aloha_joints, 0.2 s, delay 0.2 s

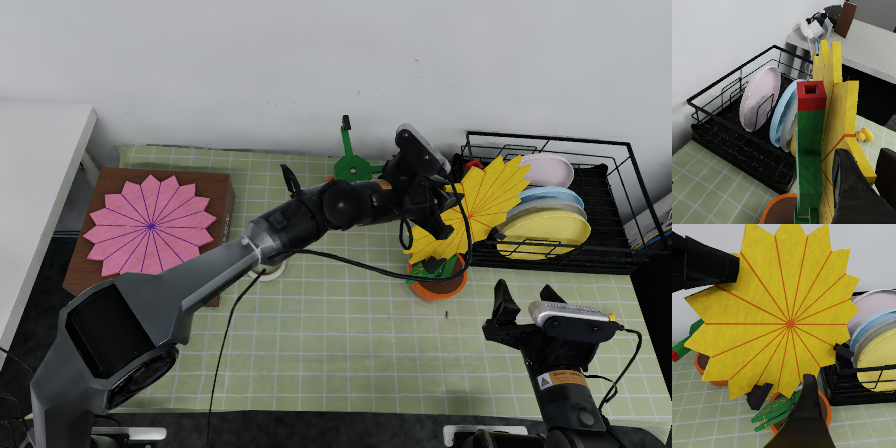R joints -4 19 -19 1 23 3, 206 -311 336, 94 -5 -34, -7 -100 -6, 58. L joints -50 117 -103 -56 20 47, 345 -217 363, 34 -86 -39, -89 -43 17, 16. Camera 5 -2 893, 47 -7 -88, -1 -100 8
[-0.873, 2.051, -1.800, -0.973, 0.352, 0.819, 0.16, -0.064, 0.329, -0.325, 0.011, 0.398, 0.045, 0.58]

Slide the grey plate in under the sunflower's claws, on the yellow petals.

[-0.851, 2.062, -1.813, -0.979, 0.382, 0.815, 0.28, -0.339, 0.844, -0.707, 0.304, 0.627, 0.113, 0.44]
